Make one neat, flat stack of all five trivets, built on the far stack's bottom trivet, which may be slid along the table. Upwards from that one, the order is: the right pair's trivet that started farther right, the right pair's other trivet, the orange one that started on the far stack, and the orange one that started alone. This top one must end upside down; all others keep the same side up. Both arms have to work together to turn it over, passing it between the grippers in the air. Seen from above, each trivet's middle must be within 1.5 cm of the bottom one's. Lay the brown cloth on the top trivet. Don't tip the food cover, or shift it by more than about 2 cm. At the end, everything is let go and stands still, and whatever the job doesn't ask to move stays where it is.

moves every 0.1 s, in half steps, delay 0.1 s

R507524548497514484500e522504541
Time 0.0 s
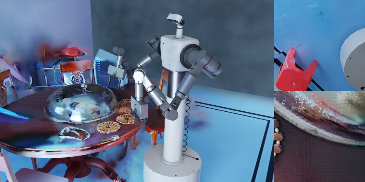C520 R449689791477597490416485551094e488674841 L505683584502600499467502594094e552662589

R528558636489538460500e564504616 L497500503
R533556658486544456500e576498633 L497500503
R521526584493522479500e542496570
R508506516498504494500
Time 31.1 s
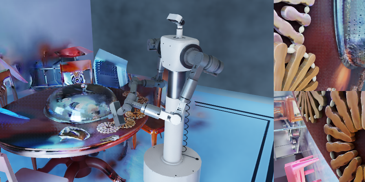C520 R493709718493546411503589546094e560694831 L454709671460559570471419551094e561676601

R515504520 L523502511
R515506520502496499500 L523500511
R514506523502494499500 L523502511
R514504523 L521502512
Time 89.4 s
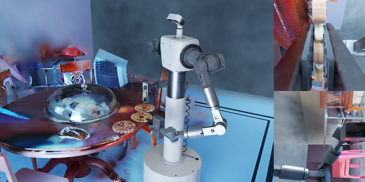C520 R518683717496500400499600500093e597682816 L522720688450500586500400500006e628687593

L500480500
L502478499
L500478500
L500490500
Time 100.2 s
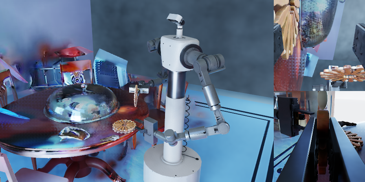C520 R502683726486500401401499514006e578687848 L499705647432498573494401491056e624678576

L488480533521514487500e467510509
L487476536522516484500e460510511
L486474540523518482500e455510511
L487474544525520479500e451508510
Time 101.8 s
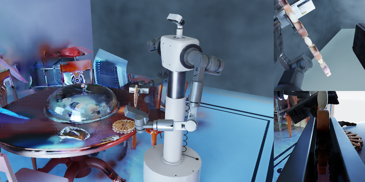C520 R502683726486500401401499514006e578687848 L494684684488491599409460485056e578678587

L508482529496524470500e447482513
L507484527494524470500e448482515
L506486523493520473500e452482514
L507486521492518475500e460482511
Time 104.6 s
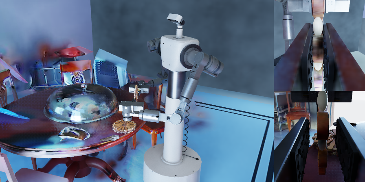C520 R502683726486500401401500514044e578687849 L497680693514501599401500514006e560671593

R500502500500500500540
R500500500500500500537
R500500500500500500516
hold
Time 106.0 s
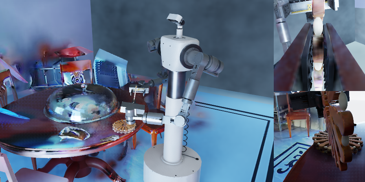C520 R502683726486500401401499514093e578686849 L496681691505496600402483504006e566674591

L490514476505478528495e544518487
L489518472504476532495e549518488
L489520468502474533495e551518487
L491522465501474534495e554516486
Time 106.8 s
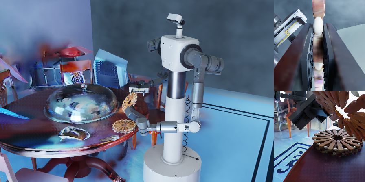C520 R502683726486500401401499514093e578686849 L491690676470488595431434470006e589681585

L497530453486472534495e559506487
L500532449483472531495e557504487
L502532449480472530495e561502486
L506534449478472528495e559500487
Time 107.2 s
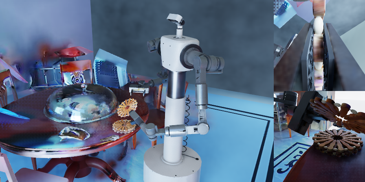C520 R502683726486500401401499514093e578686849 L491695667455489589455417467006e600682582

L506532449477474527495e555498488
L509532451477478525495e551496489
L510530453478480522495e547496491
L509528457479480520495e544494492
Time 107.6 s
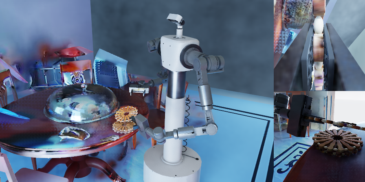C520 R502683726486500401401499514093e578686849 L492702655440494580481404478006e612681580

L510526461478482518495e541494491
L511524465479486513495e537494492
L511520469480488511495e532494494
L510516473482490510495e527494493
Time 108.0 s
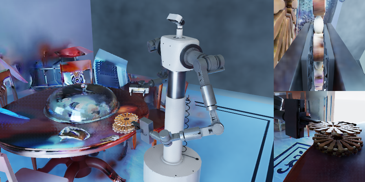C520 R502683726486500401401499514093e578686849 L494707648432497574494401491006e619680578

L508514479486492509495e520494496
L505510484491494505495e514496497
L503506491494498502495e508498497
L503502497e502498499
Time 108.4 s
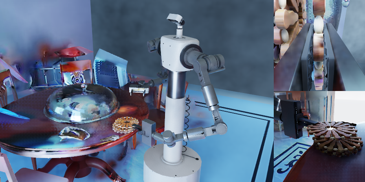C520 R502683726486500401401499514093e578686849 L495709644429500570499400500006e623679577

hold
hold
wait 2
L497510499
L497520499
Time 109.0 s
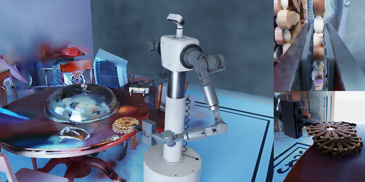C520 R502683726486500401401499514093e578686849 L496710644429501570499400501006e623680578

L497522499
L497520497
L499512496500500500521
L501502497501500502521
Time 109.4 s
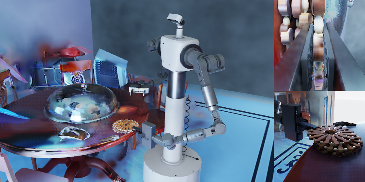C520 R502683726486500401401499514093e578686849 L495715643429501570499400501016e623681579

L508500493500500500509
L513500487
R501500508 L516502484
R503500514 L516500486
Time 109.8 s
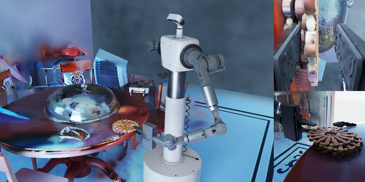C520 R502683726486500401401500514093e578686849 L497714641429501570500400501026e624680579

R503500516 L516500486
R504500518 L516502484
R504500518 L508502491500500500474
R502500518 L500504500500500500474
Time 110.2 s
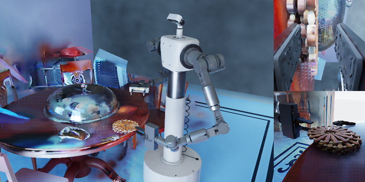C520 R503683730486500401401500514093e579685851 L500714638429501570500400500016e626679578

R501500516 L499504503500500500493
R503502516 L499504503
R503500516 L490502509
R504500518 L483500518
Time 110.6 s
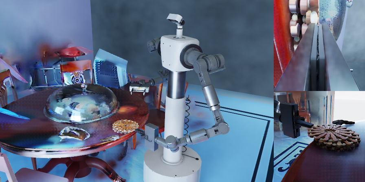C520 R503683733486500401401500514093e580684854 L499715639429501570500400500000e626680578

R504500518 L482500521
R503500516 L483500518
R501500516 L481500519
R501500516 L481500519
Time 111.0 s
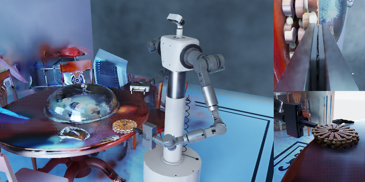C520 R504683737486500401401500514093e582682856 L496714643429501570500400501000e623681580

R503502509 L489500512
R503500509 L502496499
R502498512 L511494490
R501500510 L511496488
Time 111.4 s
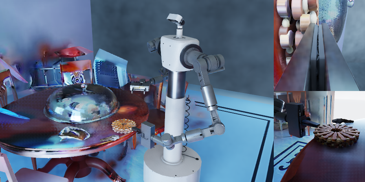C520 R504683740486500401401500514093e583681858 L495714644429501570500400501000e622681580

R501494508 L508488491
R501486510 L508480493
R501480510 L510476492500500500540
R501478510 L510476491500500500540
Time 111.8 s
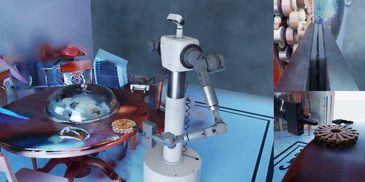C520 R504681741486500401401499514093e583680860 L496711643429500570500400501008e624680578

R501476510 L508476491500500500540
R503476508 L508476493500500500539
R501488504 L505486496500500500527
L501498497500500500506
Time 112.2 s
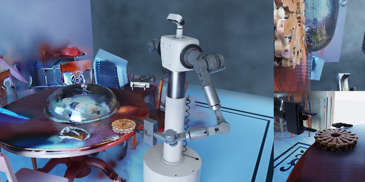C520 R505676743486500401401499514093e583679862 L498706641429500570500400501075e626677575

hold
hold
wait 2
L499496503e498500501
L494486508499508503500e485500499
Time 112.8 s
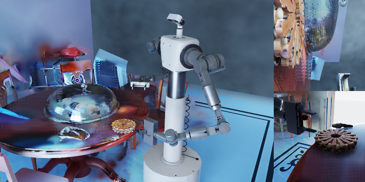C520 R505676743486500401401499514093e583679863 L498706641429500570500400501078e626677574

L488474515495516504500e466500492
L483464518491524505500e449496487
L483464518485528505500e438494485
L479470513480530502500e429490483
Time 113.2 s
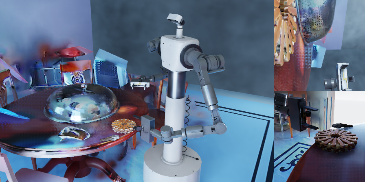C520 R505676743486500401401499514093e583679863 L496701644439503579502400505078e618676572

L476478504474530498500e422484482
L473484490468526494500e420478480
L468492475465522490500e422474480
L463496459462516487500e422470482
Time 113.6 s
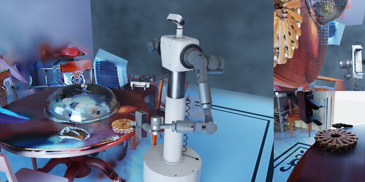C520 R505676743486500401401499514093e583679863 L491697643457521588501403524078e603673569

L460496448462508487500e429470483
L460494442467502488500e441470486
L464492442472498490500e450472489
L472492453477496493500e463478491
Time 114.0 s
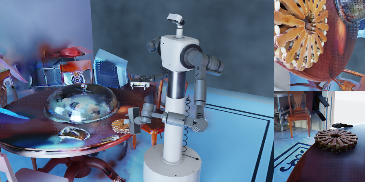C520 R505676743486500401401499514093e583679863 L483696631465550579492414550078e589666565

L482496472486498496500e477486495
L492496490e491494499
hold
hold
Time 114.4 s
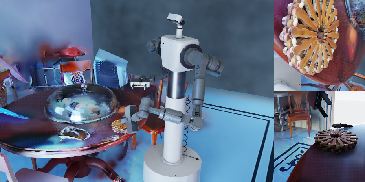C520 R505676743486500401401499514093e583679863 L480695627465555576490417555078e585664565

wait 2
L497506503497500499500e492498503
L490518508490504495500e471496508
L481530513478510490500e442490517
L473534513467514490500e420482525
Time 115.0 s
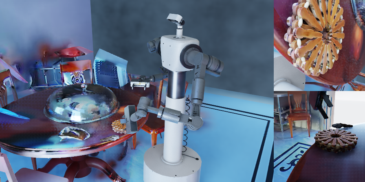C520 R505676743486500401401499514093e583679863 L479699628470562572488423562078e578662567

L461534509459514490500e404472530
L450526495450514489500e390458536
L441508482444512491500e384448543
L432488468439508495500e389438545
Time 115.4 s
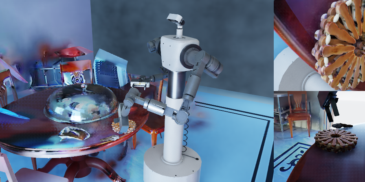C520 R505676743486500401401499514093e583679863 L471705628481583552490446583078e561656573

L427466459437504500500e396432547
L428446454442502504500e410432547
L435438456449500506500e427438541
L448442464460496507500e447450532
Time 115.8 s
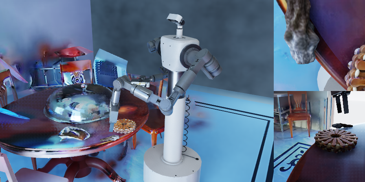C520 R505676743486500401401499514093e583679863 L455697617482598507491491599078e540643582

L468460481477498506500e470470518
L487482494492500503500e489488506
L497496499
hold
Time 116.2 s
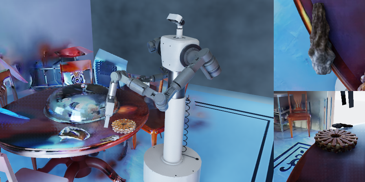C520 R505676743486500401401499514093e583679863 L451691615479598498490500600078e535640586

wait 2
L504560501e516534505
L519670506e547592516
L533694510e559602518
L523596505e530550509
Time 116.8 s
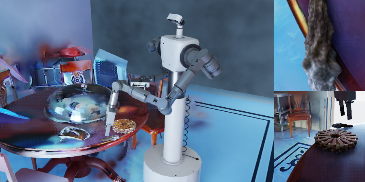C520 R505676743486500401401499514093e583679863 L455718616480598497490501599078e539648588

L507520502
hold
hold
hold
L500502500500500500460
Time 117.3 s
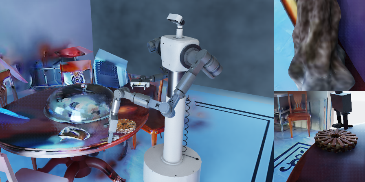C520 R505676743486500401401499514093e583679863 L455720617480598497490500599078e542653589

L499502498500500500460
L500502500500500500460
L500502500500500500460e504512511
L500502500500500500460e504514513
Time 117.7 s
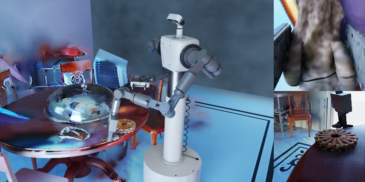C520 R505676743486500401401499514093e583679863 L455720616479598497490501599040e543653589

L501502504500500500461
L501490502500500500461
L500480500
L500476500
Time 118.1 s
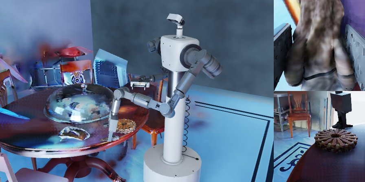C520 R505676743486500401401499514093e583679863 L455719616480598497490501599040e543654590

L500474500
L500476500
L500476500
L500476500
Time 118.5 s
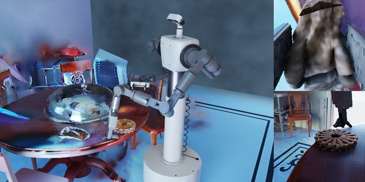C520 R505676743486500401401499514093e583679863 L455714617479598497490501600040e542652589

L500474500
L500474500e495496504
L500476500e495496504
L498476501
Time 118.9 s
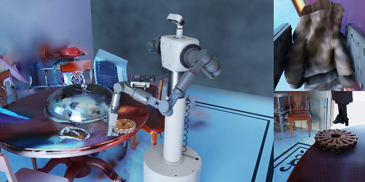C520 R505676743486500401401499514093e583679863 L455708616480598497489501599040e541650589

L498474501
L500474500
L500476500
L499486498
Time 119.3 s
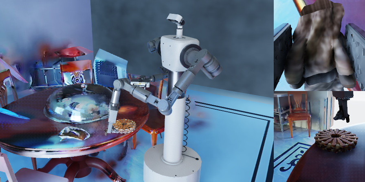C520 R505676743486500401401499514093e583679863 L455704616480598497490501600040e539649589

L500496500
hold
hold
L518510555499502498490e496522533
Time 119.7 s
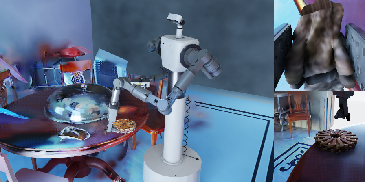C520 R505676743486500401401499514093e583679863 L455702616479598497490501599040e539649591

L560520676497504497490e492564610
L592508758500502500490e497586669
L581490711503500503490e504564646
L537492591e506526568
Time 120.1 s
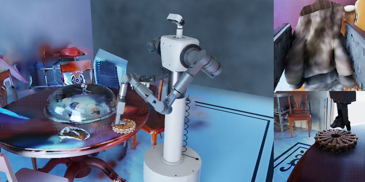C520 R505676743486500401401499514093e583679863 L470703657479598497491501600040e538660611

L508498516
hold
hold
hold
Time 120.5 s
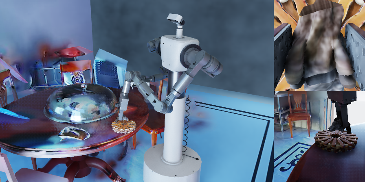C520 R505676743486500401401499514093e583679863 L471703659479598497490501599040e539662617

hold
hold
L506510500
L515518501
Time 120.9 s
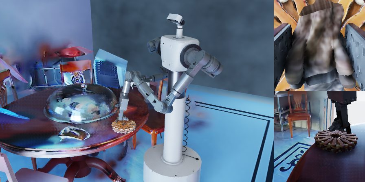C520 R505676743486500401401499514093e583679863 L471704659479598497490501599040e540663617

L520520502
L520520504
L520522502e523526513
L520522502e524528515
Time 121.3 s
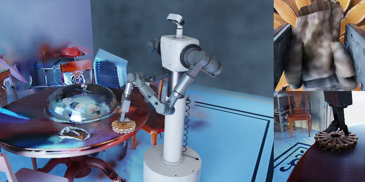C520 R505676743486500401401499514093e583679863 L474707659478598497490501600039e543667617

L520522504
L518520504502500499464
L511512501500500500534
L504506499500500500534
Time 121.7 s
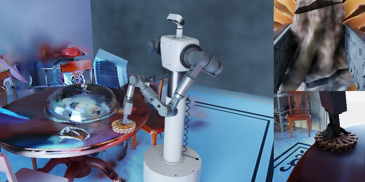C520 R505676743486500401401499514093e583679863 L478711659479598497490500600041e546670619

L500502500500500500525e508510516
L500502500e508510518
L501490504
L500478500
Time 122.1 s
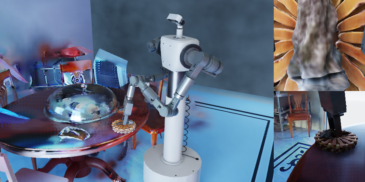C520 R505676743486500401401499514093e583679863 L479711659479598497490501599070e547671621

L499474498
L500472500
L499472503
L498474501
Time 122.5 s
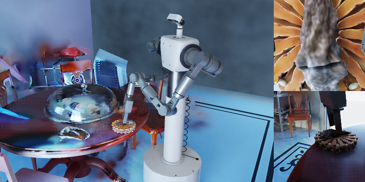C520 R505676743486500401401499514093e583679863 L478706659479598497490501600070e546670621

L500474500
L500472500
L500472500
L500474500
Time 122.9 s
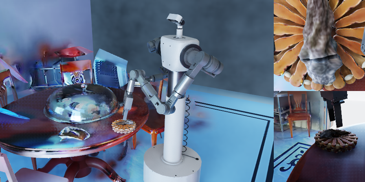C520 R505676743486500401401499514093e583679863 L478700659479598497490501600070e543668622

L500486500
L500496500
hold
hold
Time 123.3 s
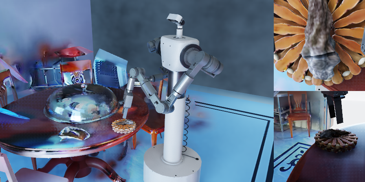C520 R505676743486500401401499514093e583679863 L478698659479598497490501600070e542667622

hold
hold
hold
hold
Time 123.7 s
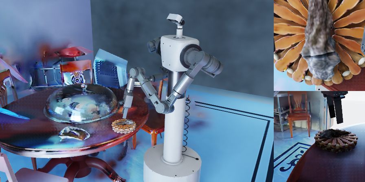C520 R505676743486500401401499514093e583679863 L478698659479598497490501600070e542667622

hold
hold
hold
hold
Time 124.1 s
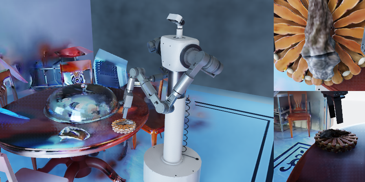C520 R505676743486500401401499514093e583679863 L478698659479598497490501600070e542667622

hold
hold
hold
hold
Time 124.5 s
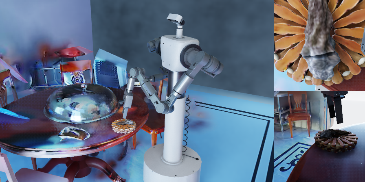C520 R505676743486500401401499514093e583679863 L478698659479598497490501600070e542667622

done
